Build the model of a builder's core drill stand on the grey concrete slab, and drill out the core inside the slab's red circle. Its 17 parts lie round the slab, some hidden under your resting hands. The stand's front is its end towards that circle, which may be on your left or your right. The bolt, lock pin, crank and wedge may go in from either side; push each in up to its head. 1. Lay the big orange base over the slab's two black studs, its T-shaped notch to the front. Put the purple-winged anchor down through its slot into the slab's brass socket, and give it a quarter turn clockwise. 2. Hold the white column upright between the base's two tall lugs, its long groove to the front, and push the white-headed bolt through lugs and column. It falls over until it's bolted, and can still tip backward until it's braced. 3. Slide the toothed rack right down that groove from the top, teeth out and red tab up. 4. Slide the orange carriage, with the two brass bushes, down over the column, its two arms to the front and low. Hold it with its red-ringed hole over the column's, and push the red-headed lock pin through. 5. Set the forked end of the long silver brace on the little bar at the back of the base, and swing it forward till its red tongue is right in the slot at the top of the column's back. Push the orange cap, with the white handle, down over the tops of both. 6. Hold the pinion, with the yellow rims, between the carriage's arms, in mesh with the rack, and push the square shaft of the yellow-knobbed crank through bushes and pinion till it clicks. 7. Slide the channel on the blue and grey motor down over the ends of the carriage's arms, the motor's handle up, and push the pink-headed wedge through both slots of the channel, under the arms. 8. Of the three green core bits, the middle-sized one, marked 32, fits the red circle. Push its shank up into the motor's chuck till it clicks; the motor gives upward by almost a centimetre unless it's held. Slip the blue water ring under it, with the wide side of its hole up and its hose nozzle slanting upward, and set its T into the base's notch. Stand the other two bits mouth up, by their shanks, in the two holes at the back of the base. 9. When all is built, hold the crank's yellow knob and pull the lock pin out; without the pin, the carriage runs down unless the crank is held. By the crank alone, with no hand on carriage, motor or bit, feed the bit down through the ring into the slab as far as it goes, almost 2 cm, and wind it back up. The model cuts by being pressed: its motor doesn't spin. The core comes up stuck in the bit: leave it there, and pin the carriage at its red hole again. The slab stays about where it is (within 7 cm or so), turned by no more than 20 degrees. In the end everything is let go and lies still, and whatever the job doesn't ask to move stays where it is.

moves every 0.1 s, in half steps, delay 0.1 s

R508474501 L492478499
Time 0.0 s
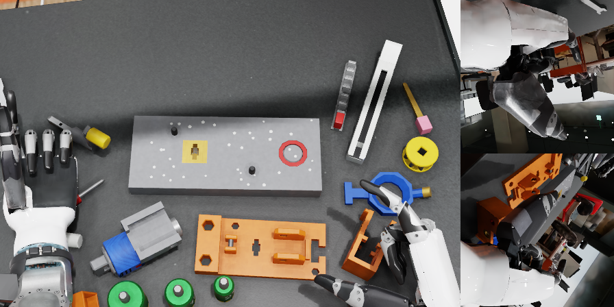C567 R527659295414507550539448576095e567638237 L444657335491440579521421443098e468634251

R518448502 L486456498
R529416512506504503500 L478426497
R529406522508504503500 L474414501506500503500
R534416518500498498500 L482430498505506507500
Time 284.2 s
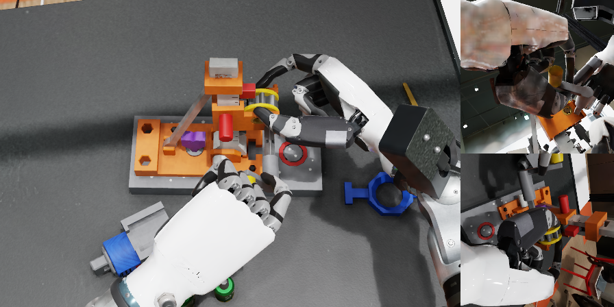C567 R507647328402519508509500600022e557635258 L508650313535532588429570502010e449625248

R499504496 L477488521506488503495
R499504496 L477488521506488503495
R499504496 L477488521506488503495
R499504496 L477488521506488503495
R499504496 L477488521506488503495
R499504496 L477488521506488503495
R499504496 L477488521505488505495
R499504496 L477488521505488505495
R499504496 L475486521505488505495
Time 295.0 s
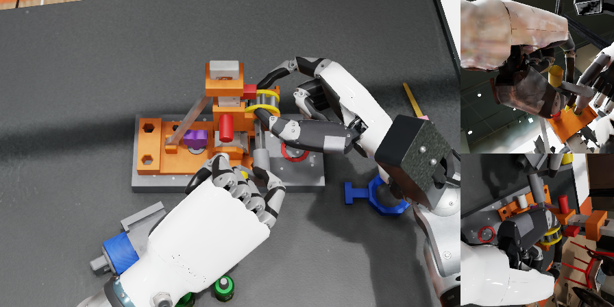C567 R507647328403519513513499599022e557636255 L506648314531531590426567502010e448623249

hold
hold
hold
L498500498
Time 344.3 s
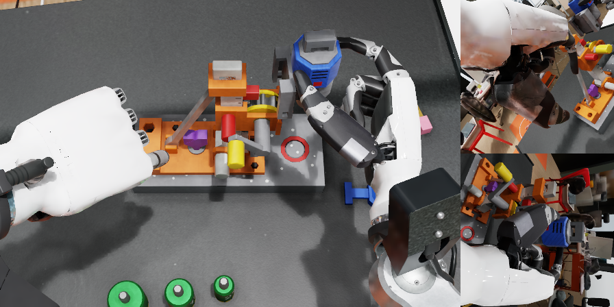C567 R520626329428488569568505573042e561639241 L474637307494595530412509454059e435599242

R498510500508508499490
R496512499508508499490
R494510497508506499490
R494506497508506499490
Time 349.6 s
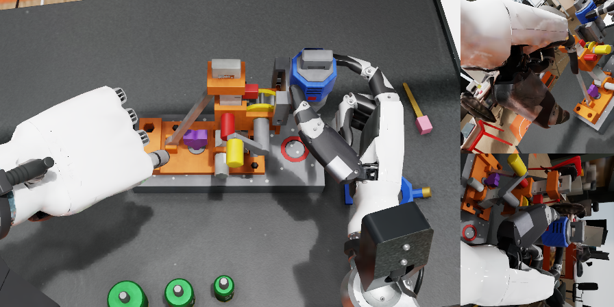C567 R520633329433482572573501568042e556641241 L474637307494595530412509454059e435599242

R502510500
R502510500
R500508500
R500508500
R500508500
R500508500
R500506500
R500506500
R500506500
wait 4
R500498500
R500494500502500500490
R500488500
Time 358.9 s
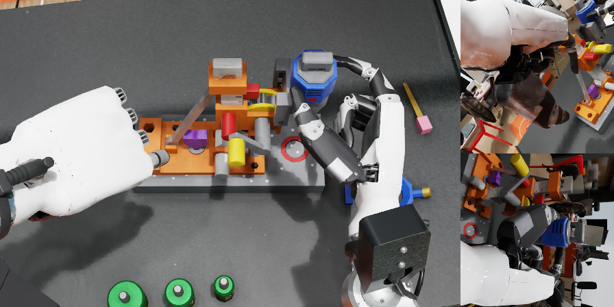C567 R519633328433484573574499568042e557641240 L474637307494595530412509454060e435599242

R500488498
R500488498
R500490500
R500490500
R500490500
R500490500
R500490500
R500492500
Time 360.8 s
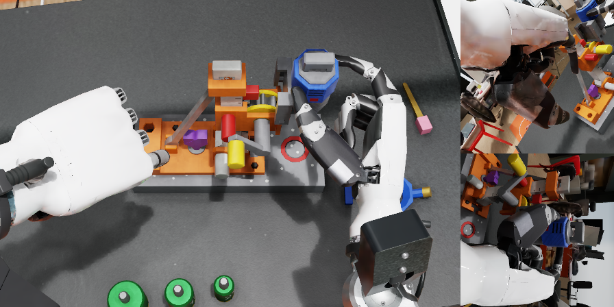C567 R520632327433482572574497568042e557641240 L474637307494595530412509454060e435599242

R496504498
R496506498
R494504499
R496504499
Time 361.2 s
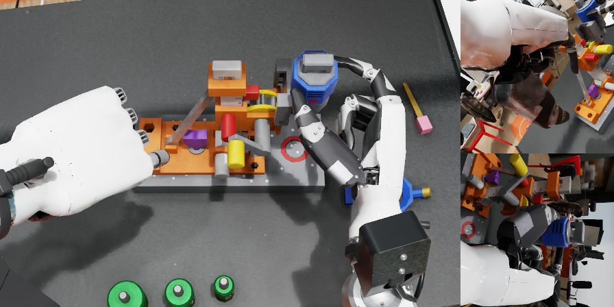C567 R519633327433482572574497568042e556641240 L474637307494595530412509454060e435599242

R498504500
R500502500
hold
R500502502
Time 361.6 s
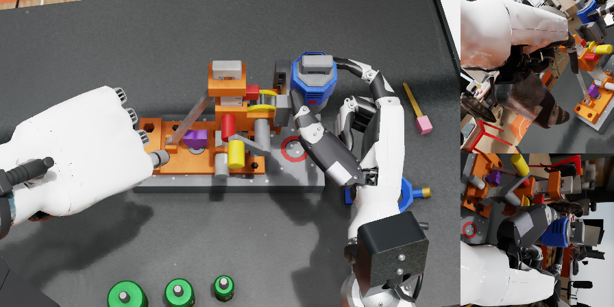C567 R519633327433482572574497567042e556641240 L474637307494595530412509454060e435599242

R501502504498500500490
R501502506494500501490
R501504506492500501490
R503504506490502501490
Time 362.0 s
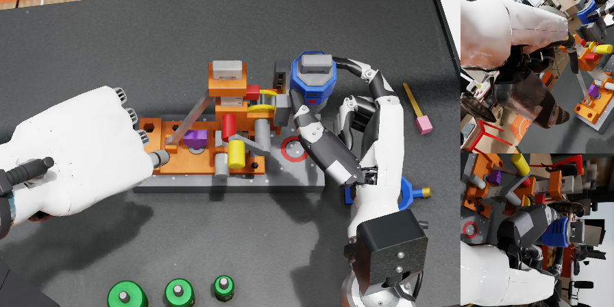C567 R519633328433484572574498568042e556641241 L474637307494595530412509454060e435599242

R503506504492502501490
R503506504492500501490
R504506502494500501490
R504506502
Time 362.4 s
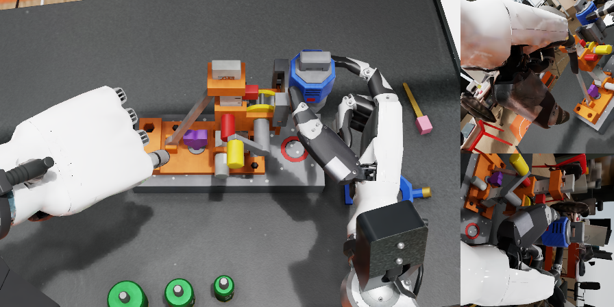C567 R519634329433486573574501568042e557641241 L474637307494595530412509454060e435599242

R504502501
R504502501
R504502501
R504502501
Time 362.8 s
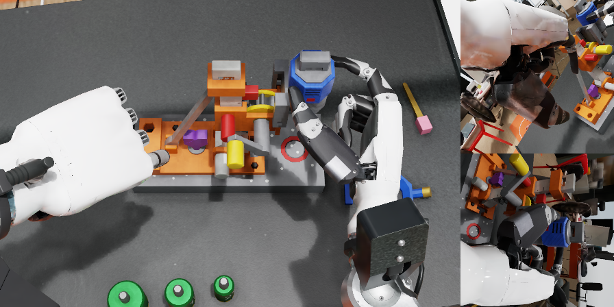C567 R519634329433487573574501568042e557641241 L474637307494595530412509454060e435599242

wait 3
R500508500
R500512500
R502518500
R500516500
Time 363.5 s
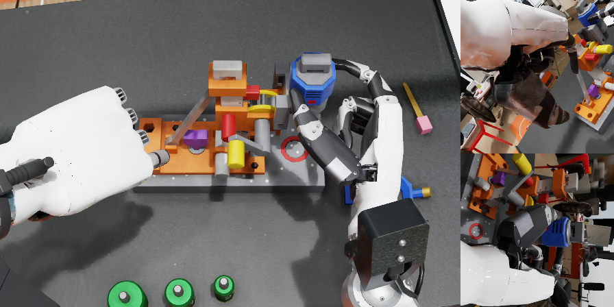C567 R520636329433487573574502568042e556641241 L474637307494595530412509454060e435599242

R498516500
R498516502
R498516502
R498516500
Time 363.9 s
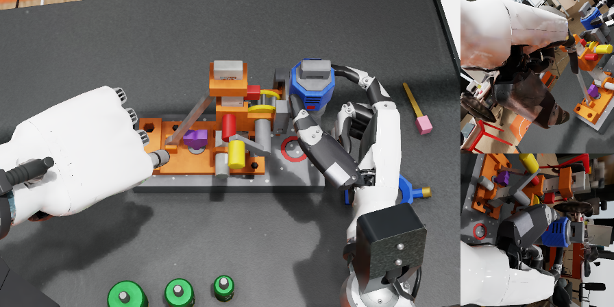C567 R520639329433487573574503567042e556641241 L474637307494595530412509454060e435599242

R498516500502500500490
R498516500
R498518500
R498514500
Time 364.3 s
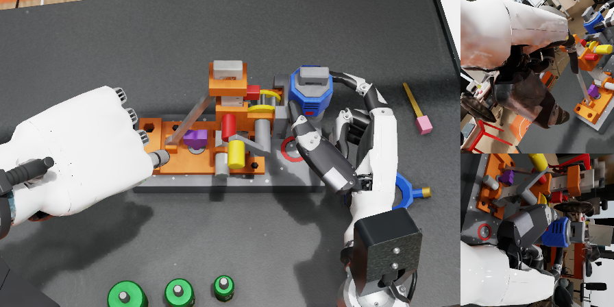C567 R520642329434486574574503567042e554641241 L474637307494595530412509454060e435599242

R498514502
R498516502500498500490
R498512500
R498508500
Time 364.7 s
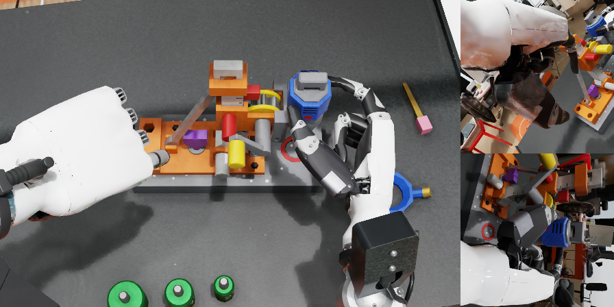C567 R520644329433487573574503568042e554641242 L474637307494595530412509454060e435599242

R498504500
hold
hold
hold
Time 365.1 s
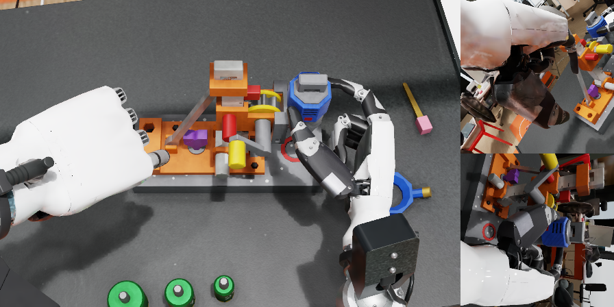C567 R520644329433486573573503568042e553641242 L474637307494595530412509454060e435599242

hold
hold
hold
R498500500498500500519
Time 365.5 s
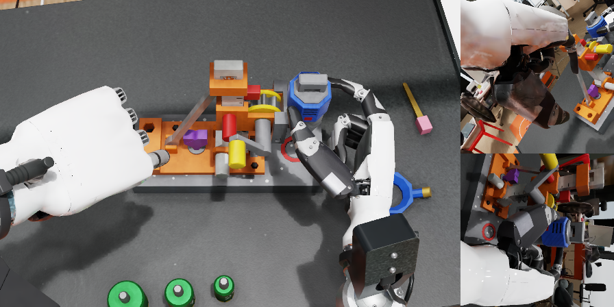C567 R520644329433486573574503568042e553641243 L474637307494595530412509454060e435599242

R500500500500500500519
R500500500500500500516
R500500500500500500506
hold
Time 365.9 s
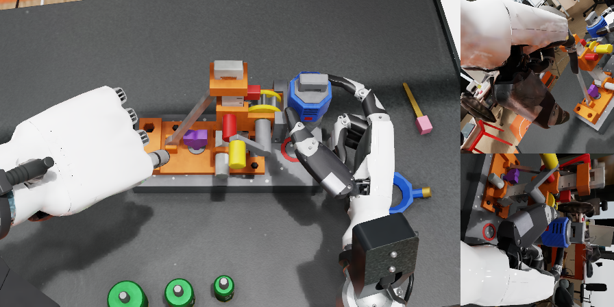C567 R520645329433486573574503568049e553641242 L474637307494595530412509454060e435599242

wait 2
R505494495 L502512496492492487500
R510490487 L505524493485486474500
R517484480 L505530493480480465500
R519482478 L507528495482478464500
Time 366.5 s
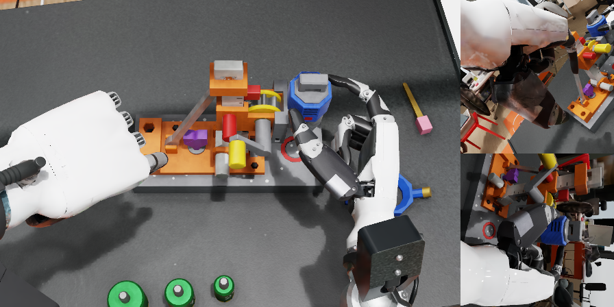C567 R521643327433486573574503568049e555641240 L474641306503597523416515447060e435601240

R521480476 L507524495482478464500
R521480476 L507522495480480463500
R535484482493504491500 L506518497480480463500
R548486488486508484500 L507522493478480463500
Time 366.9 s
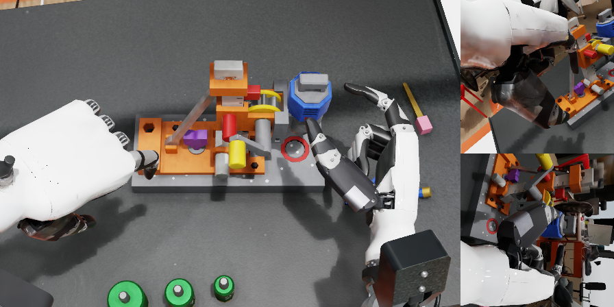C567 R526640323433490574574503567050e561640235 L474645305523596513431526433060e434604239

R561496500479512475495 L505524491478480463500
R563504508475514475495 L505522493480480463500
R566520516471516472489 L507520493480480463500
R568532517469516472491 L507520491478480463500
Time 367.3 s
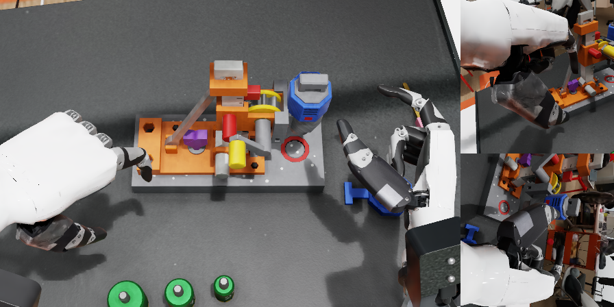C567 R534641325437507577578500563046e567638234 L475649304540591508444531423060e435607238

R570542521467516472488 L507518491479480461500
R570542523467516472492 L505518491479480461500
R569548525465514471495 L507518491480482463500
R570554523465514471500 L507520491480482463500
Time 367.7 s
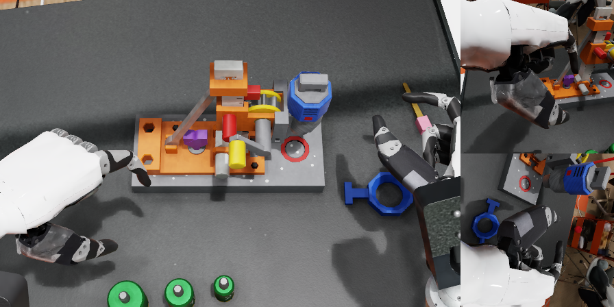C567 R542649329445532577581499558034e571635238 L475653303558581504462531413060e436611236

R569558525465514473500 L507520491480482463500
R569564525463512473500 L505520491478480463500
R567568525463512473500 L505520489478480463500
R565570524461510473500 L506522487478482463500
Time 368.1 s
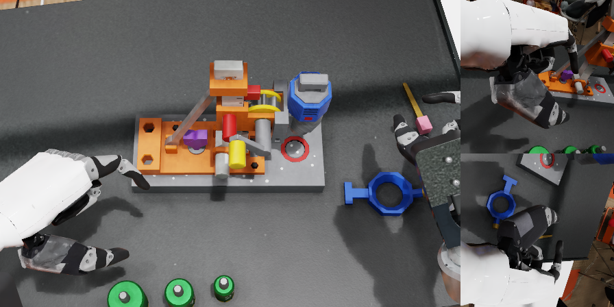C567 R550659335455555571583497555033e572633246 L476657302574567504480527406061e437616235

R558574523461510473500 L506524487480482463500
R556572521463508475500 L505524489480484465500
R547554512474508481500 L505518489485488476500
R539546509478508483500 L505516489488492480500
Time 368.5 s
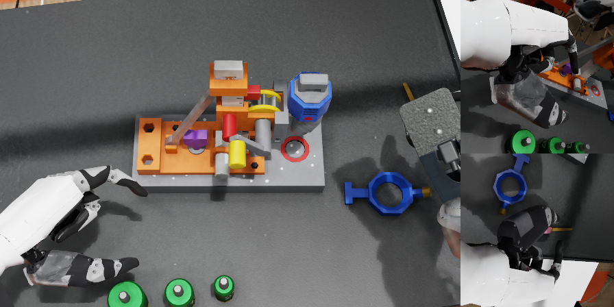C567 R555671339464573558584498554033e570630256 L477660301585552507496520402061e440621234

R533536510482506484500 L508518487488494484500
R529534512484506486500 L507518489488494484500
R529530508488506486500 L506516487490494487500
R525524509489506489500 L508516487491496489500
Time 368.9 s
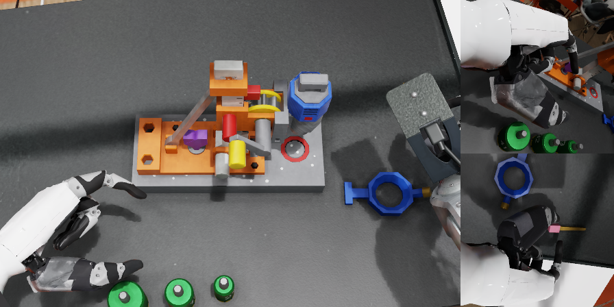C567 R557677340470581551585498553033e567628261 L477662300589545510503516401061e441623233

R521510509495504491500 L508512487493500493500
R519502506499502496500 L510514487493498491500
R516496504 L510518485492498487500
R515494506 L510522485490496483500
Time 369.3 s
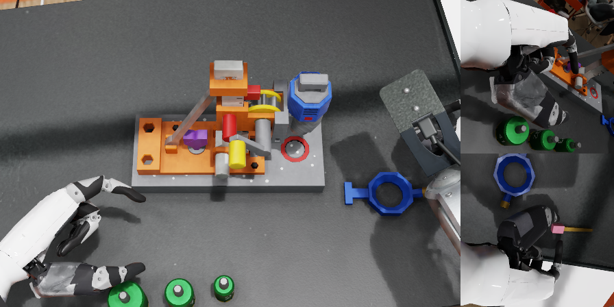C567 R558680341471582549584498554033e565628263 L478665300591539512508512401061e443626232

R518494504 L508520487488494482500
R518494504501504496500 L506518487490494487500
R514494504 L505512489493498493500
R510496503 L507508491
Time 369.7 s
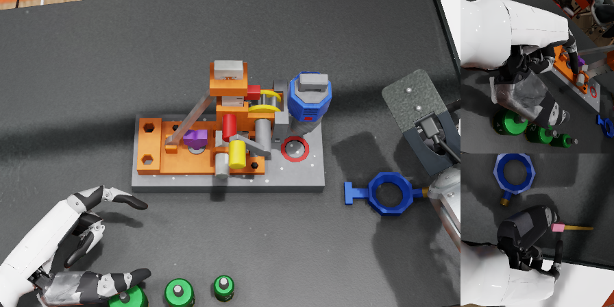C567 R559679341473583549585497553033e565628263 L478666299593533514512507401061e444628232

R506496503 L507506491
R504496502 L507504491
L507504491
L507504491
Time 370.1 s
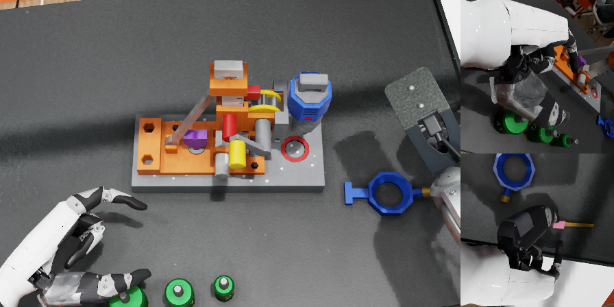C567 R560679342473583549585496552033e565627263 L478667299593533514512507401061e444628232

L507504491
L507504493
L505504495
hold
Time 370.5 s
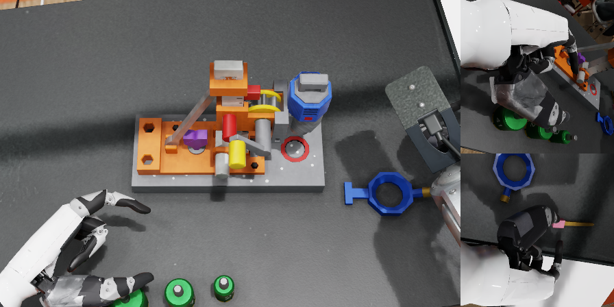C567 R560679342474583549585496552033e565627263 L479667298594533513511506401061e444628232

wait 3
R498508500
R496514501
R496520501
R496522501
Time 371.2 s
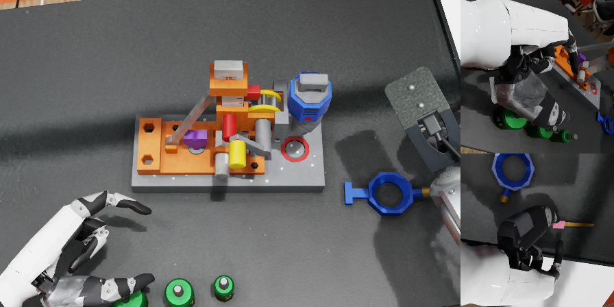C567 R560680342473583550586497551033e564627264 L479667298594533513511506401061e444628232

R496524501
R494524503
R494526501
R494526501
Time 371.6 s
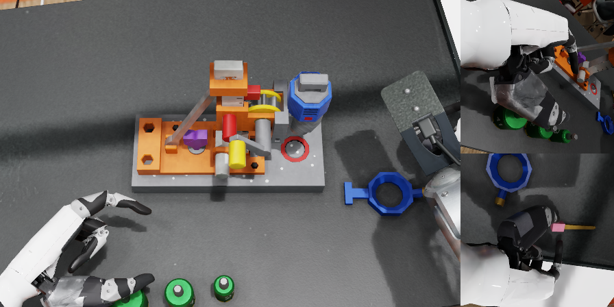C567 R559684343474583550586497551033e562628265 L479667298594533513511506401061e444628232

R496526499
R496526501
R496522499500498500493
R496518498500498500493
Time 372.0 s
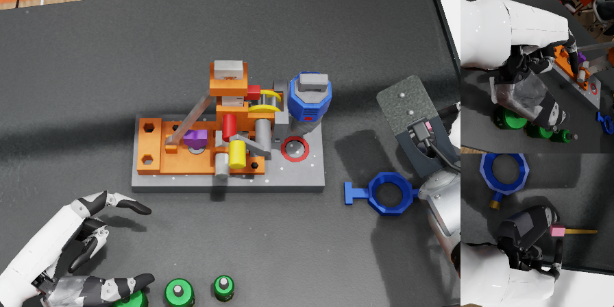C567 R559687343473582550586497551029e559627266 L479667298594533513511506401061e444628232

R497510496500498498490
R495508495498496498493
R495506495
R495506495
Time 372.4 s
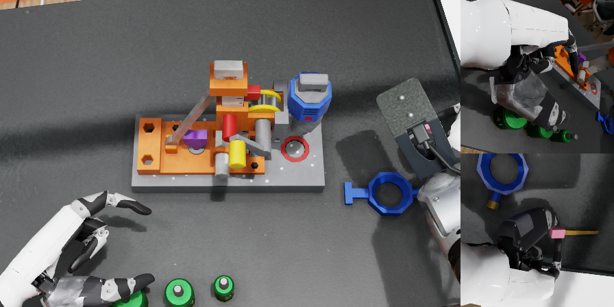C567 R559687344473582550586496551018e558627267 L479667298594533512511506401061e444628232

R497506496
R499506496
R498506498498500500485
R498504498500500500485
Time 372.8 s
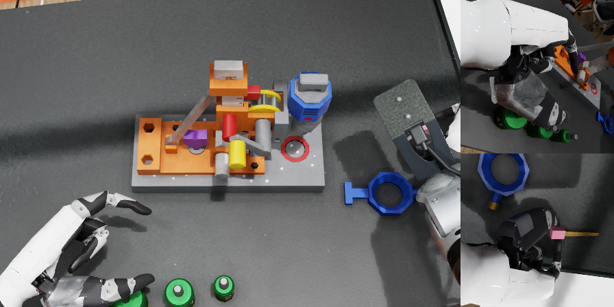C567 R559688343473582550585496552016e558627267 L479667298594533512511506401061e444628232

R501504496500500500489
R499504496500500502489
R500504498498500502489
R500486498
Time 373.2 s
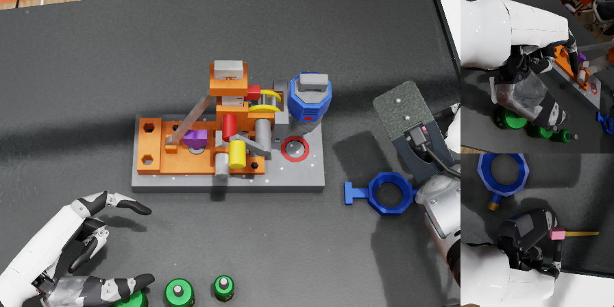C567 R559688343473582550585496552016e559628266 L479667298594533512511506401061e444628232

R501468496
R496450498
R493438507
R497454510
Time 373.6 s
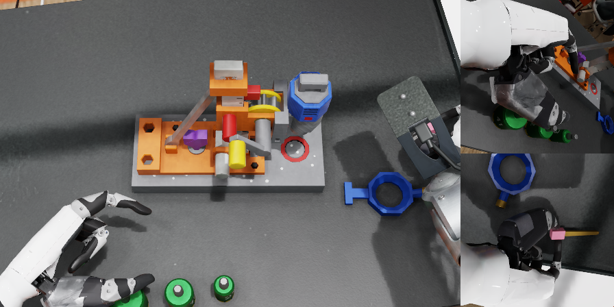C567 R559683342473584548585497553016e562628265 L479667298594533512511506401061e444628232

R499474508
R501488506
R505488507
R503488506
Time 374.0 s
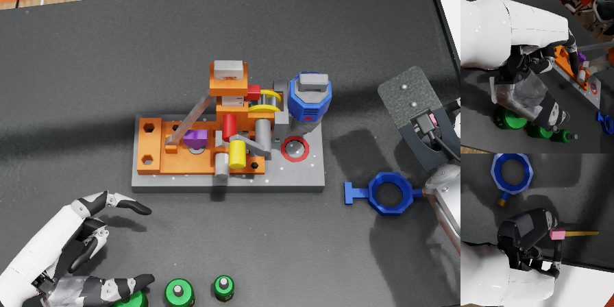C567 R558681342473584548585497553016e564627264 L479667298594533512511506401061e444628232

R503488506
R505492507
R503496504
R502498502
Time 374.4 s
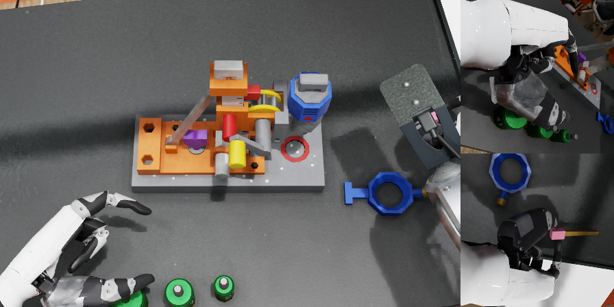C567 R559680342473583549585497552016e564627264 L479667298594533512511506401061e444628232

R500496502
R500496502
R498498502
hold
